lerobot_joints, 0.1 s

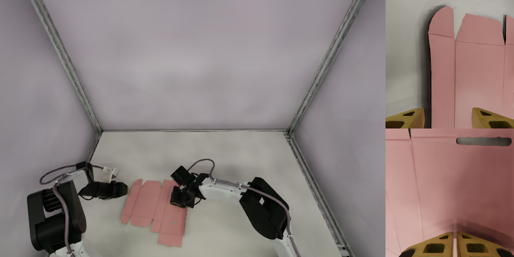R joints 50 127 89 -28 -14 60, 296 109 14, 6 47 -88, -12 -87 -47, 0. L joints 24 105 62 -46 40 25, 331 333 55, 27 -58 -76, -11 -81 58, 34. Camera -73 42 861, 70 -2 -71, -1 -100 1
{"right_j1.pos": 49.7, "right_j2.pos": 127.3, "right_j3.pos": 89.0, "right_j4.pos": -27.5, "right_j5.pos": -13.9, "right_j6.pos": 60.0, "right_grip.pos": 0, "left_j1.pos": 23.9, "left_j2.pos": 104.9, "left_j3.pos": 62.2, "left_j4.pos": -46.0, "left_j5.pos": 40.4, "left_j6.pos": 24.6, "left_grip.pos": 36}

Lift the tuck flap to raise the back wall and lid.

{"right_j1.pos": 49.7, "right_j2.pos": 127.3, "right_j3.pos": 89.0, "right_j4.pos": -27.5, "right_j5.pos": -13.9, "right_j6.pos": 60.0, "right_grip.pos": 0, "left_j1.pos": 23.8, "left_j2.pos": 107.8, "left_j3.pos": 60.4, "left_j4.pos": -43.1, "left_j5.pos": 40.7, "left_j6.pos": 25.1, "left_grip.pos": 37}
